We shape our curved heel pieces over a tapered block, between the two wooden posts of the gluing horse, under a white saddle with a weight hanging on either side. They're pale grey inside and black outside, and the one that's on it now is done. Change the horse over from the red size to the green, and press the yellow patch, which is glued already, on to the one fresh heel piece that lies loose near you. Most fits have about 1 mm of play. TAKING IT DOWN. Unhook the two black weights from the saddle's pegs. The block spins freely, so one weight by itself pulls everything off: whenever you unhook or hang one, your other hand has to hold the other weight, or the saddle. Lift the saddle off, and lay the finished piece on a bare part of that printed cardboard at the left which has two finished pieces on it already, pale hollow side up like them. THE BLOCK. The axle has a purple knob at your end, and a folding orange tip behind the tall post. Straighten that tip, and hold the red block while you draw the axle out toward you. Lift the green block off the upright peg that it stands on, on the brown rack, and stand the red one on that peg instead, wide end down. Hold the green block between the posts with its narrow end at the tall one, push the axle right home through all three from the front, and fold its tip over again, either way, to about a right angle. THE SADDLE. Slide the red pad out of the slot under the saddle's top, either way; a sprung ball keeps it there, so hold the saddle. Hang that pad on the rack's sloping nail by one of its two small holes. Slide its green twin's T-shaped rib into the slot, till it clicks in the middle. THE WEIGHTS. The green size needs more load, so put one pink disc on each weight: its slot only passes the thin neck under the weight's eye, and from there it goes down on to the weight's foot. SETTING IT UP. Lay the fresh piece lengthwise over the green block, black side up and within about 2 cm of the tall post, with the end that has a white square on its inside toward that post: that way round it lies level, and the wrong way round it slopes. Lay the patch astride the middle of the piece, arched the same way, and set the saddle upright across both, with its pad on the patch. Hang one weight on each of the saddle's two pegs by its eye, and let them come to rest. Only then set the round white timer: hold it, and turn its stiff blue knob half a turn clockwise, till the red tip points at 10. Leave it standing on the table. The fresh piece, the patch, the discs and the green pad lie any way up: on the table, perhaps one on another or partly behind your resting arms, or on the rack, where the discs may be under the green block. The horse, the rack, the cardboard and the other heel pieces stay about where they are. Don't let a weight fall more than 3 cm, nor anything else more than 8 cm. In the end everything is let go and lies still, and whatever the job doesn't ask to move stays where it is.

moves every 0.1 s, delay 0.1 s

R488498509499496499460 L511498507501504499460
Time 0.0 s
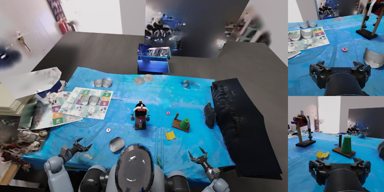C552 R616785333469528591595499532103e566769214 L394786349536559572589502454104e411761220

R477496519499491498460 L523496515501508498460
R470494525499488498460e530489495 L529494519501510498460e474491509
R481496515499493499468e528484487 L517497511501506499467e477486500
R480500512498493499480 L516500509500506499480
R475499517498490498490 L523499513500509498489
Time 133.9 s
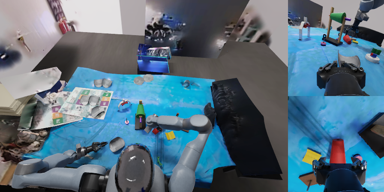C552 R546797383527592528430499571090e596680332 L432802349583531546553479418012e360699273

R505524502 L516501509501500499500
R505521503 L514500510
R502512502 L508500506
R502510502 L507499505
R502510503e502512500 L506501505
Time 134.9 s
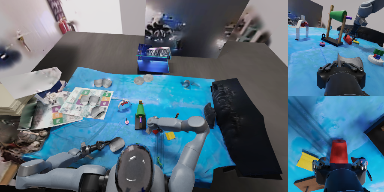C552 R549808385528592527430500571090e596687334 L439803353584530546553479418012e360704273

R501506502 L503499504
R501506502 L503499504
R501506501 L503499503
R500504500500500500462 L502499502501500500488
R500502500500500500462e502506499 L502499502501500500488
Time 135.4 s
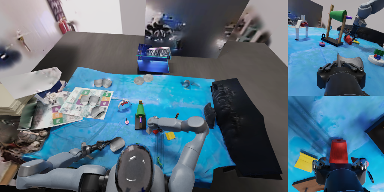C552 R549810386528592527430500571082e596689334 L440803353584530546553479418011e360705273

R500501500500500500471e502506499 L501500502500500500489
R500502499499501500486 L500500502500500500490
R500501499499501500486 L500500501500500500490
R500501499500500500486
hold
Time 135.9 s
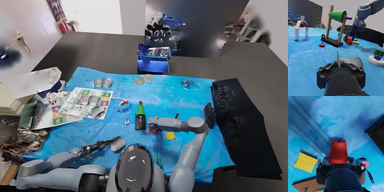C552 R549810387528592527430500572067e597690334 L441803354584529546553480418010e360705273

hold
hold
hold
R500487499 L499493500
R500472499 L499486500
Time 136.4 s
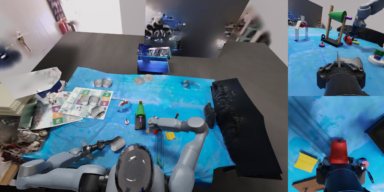C552 R550810385528592527430501572067e599689332 L441802354584529546553480418009e360704273

R503461501500502505490 L500481500
R506459502500505510490 L503479499500501499492
R507474501500504507490e525496480 L503486499500501499492
R507483499500504509490e528504477 L503494499500500499492
R511487494499506514490 L503497500
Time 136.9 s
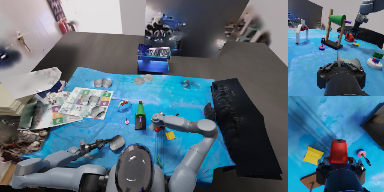C552 R552797384518596523435494576067e610685322 L440796354584530546553479418008e360698274

R519484495499509517490 L502498500
R516482496499509517490 L501498499
R516481497499509517490 L501498499
R516481497499509517490
R517481498499509517490
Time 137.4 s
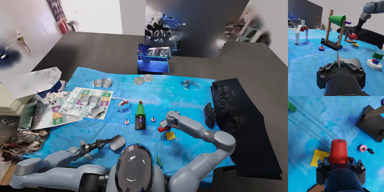C552 R561790379492598518452481586067e626688303 L441796354584529546553479418008e360698274

R518482499499509517490
R520484500499510516490
R520485500499510516490e515512464
R519485502500510516490e512512467
R520487502500511516490
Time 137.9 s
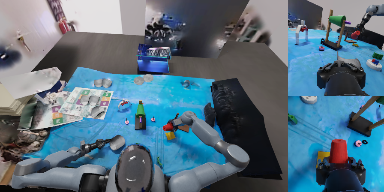C552 R570783377466592518474473593067e634692285 L441796354584529546553479418008e360698274

R521488505500511516490
R522489506500511516490
R522490508500511516490
R522491509500511516490
R522492511500511515490
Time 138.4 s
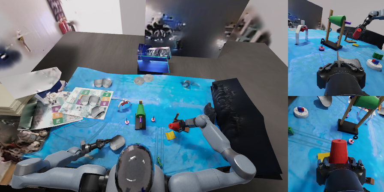C552 R579779378444579525501471596067e637695274 L441796354584529546553479418008e360698274

R524493512500512515490
R524494513500512515490
R524496513500512515490
R524499514501512514490
R525500516501513514490
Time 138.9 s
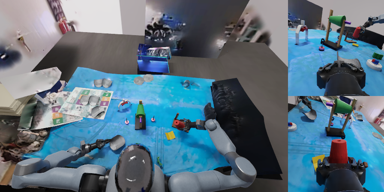C552 R590777384431562537528475593067e638697272 L441796354584529546553479418008e360698274

R525500516500513515490
R524500517500512514490
R523501517500512514490
R523501517500512514490e498516506
R515502510500507508490e499512503
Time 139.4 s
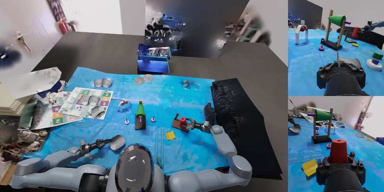C552 R601777391427543553553487584067e637701275 L441796354584529546553479418008e360698274

R513500510501506507490
R512494513502507509490
R513499511501507509490
R509498507501504505490
R506497507501504504490
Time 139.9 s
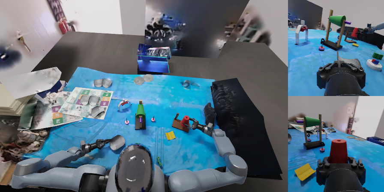C552 R607779394428534560562494578067e636705277 L441796354584529546553479418008e360698274

R506494509501504505490
R506496508501504504490
R505496507501503503490
R505495507501503504490
R505495507501503504490
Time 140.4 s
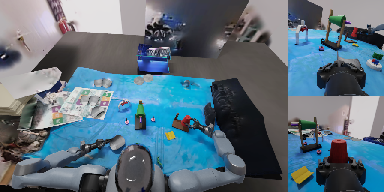C552 R610779397430529565568499574067e636707278 L441796354584529546553479418008e360698274

R504496506501502503490
R503495506501502503490e499508499
R502495505e499506498
R501496503
R500495503
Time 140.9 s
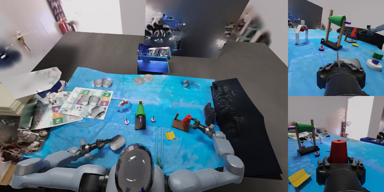C552 R612779398431526567570501572067e636709278 L441796354584529546553479418008e360698274

R499495503
R499495503
R499495503
R499496502
R499498501
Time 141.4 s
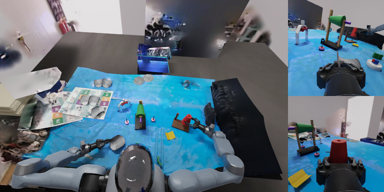C552 R611778398430526567570501572067e635710278 L441796354584529546553479418008e360698274

hold
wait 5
R501503499501500501504
R502506498
R501511497
R501511498
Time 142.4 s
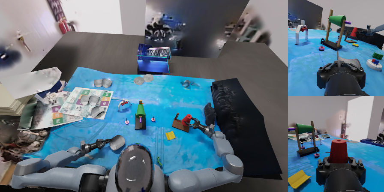C552 R611779398430524568570501572067e635711279 L441796354584529546553479418008e360698274

R501510498
R501511498
R501512498
R500514498
R500517497e497514502
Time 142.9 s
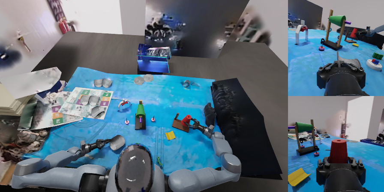C552 R611781399430522568569500572067e634713280 L441796354584529546553479418008e360698274

R502522496e496516502
R504526495
R505528494
R503518497
R502519497
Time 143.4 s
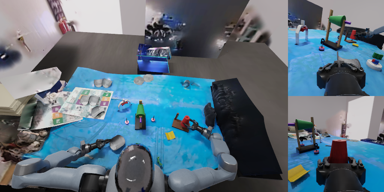C552 R611788399430522568569500572067e633718282 L441796354584529546553479418008e360698274

R502519496
R501513496
R501511496e497510498
R501511497e497512498
R501511497
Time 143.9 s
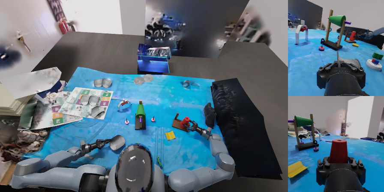C552 R611793399430523568570500572067e631722283 L441796354584529546553479418008e360698274

R501511497
R500508497
R500506497
R500504497
R500504497
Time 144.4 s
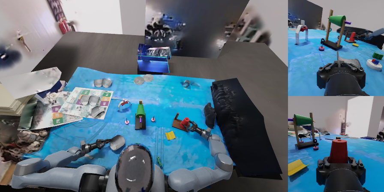C552 R612795399430524568570501572067e630724283 L441796354584529546553479418008e360698274

R500504497
R500504497
R500503497
R500503498
R500502498
R500502498
R500501498
R500501499
R500501499500500501529
R499501499500500501529
R500500502500500500523
R500497503501500500507
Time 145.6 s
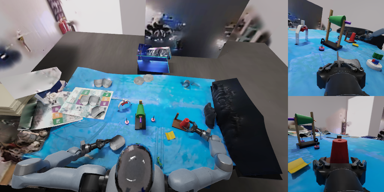C552 R611796397430524567569502572094e630724283 L441796354584529546553479418008e360698274

R500498503
R501499501
hold
hold
hold
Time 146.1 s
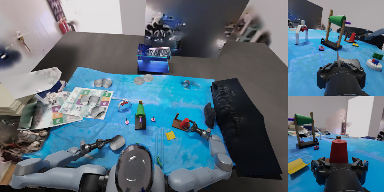C552 R612796398430523567569501572095e630724283 L441796354584529546553479418008e360699274

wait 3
R510497490 L513498504496502498493
R521493480 L525495508491503495493
R520496483 L522491509494502495493
R516494481500499498500 L521491508495502495493
R512490474500497498500 L526493508492502494493
R513491478e506494482 L523492509494502495493
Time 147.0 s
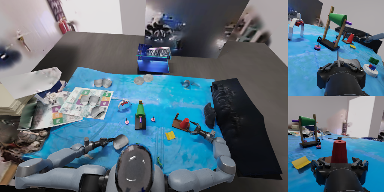C552 R620792388429524566568500573095e633721278 L451794357587529539548463420007e360704274

R496490479501494497460e506492482 L520492508495502495493
R480487475502489495460 L521493508493502495493
R481484475502489494460 L522493509493502495493
R479483476502489494460 L522492509493502495493
R475485475501488494460 L523492509493502494493
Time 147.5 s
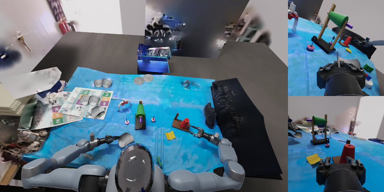C552 R614786376422530555556492583044e636713269 L462792359591526532541449425007e361713275

R476485477501489495470 L522492509493501495493
R475484478502489494485 L522493510493501495493
R473485478503488493495 L524492510492502494493e508528504
R476485482503489495500e502491486 L521493509493502495493e508526504
R473486486503488495500e501495490 L521493510493502495493
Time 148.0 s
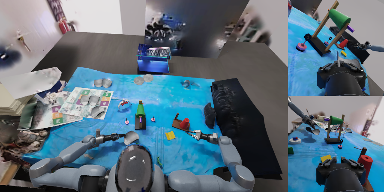C552 R603778366417537541537483591015e638705263 L474788363594522526534435432007e365724278

R469488485502487493500 L524494510492502494493
R474488489502490495500 L520493510494501495493
R472486495504489495500 L520494509493501496493
R468489495504487493500 L524495509491502495493
R471488498504490495500 L521494507493502495493
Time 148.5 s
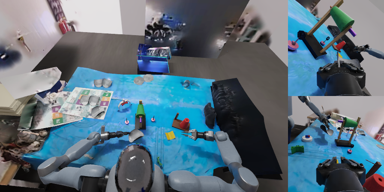C552 R589773360415546525515476596015e638703261 L486785367597516520525423441007e369734282

R470491501503490496500 L519496508493502496493
R467492505503488494500 L522496510492502495493
R468490507504489495500 L521495509493501495493
R469491507505489496500 L519496508493501496493
R468494508504489495500 L521495508492502495493
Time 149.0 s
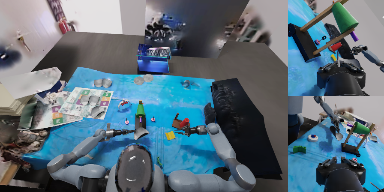C552 R575770362416552512495470595015e637707267 L496783370598511515517414451007e376743288

R466492510504489495500e495518521 L522495508493502495493
R467492510505489495500e494518523 L521497508493502496493e511506519
R467493509504489495500 L521496508492502495493e510503521
R469494508504489495500 L520496508493502496493
R481494507503494497500 L512499505496501498493
